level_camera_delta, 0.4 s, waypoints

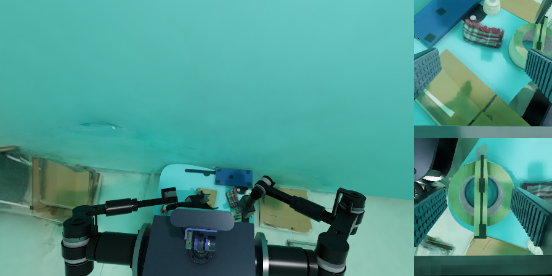R 205 1445 417, -13 99 -4, -26 1 97, 68. L 49 1396 484, 59 73 34, 51 -2 -86, 83. Camera 1572, 1 83 56, 100 -1 0

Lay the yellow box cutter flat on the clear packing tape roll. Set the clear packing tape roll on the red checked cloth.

R493463500501500500516 L500500500500500500502
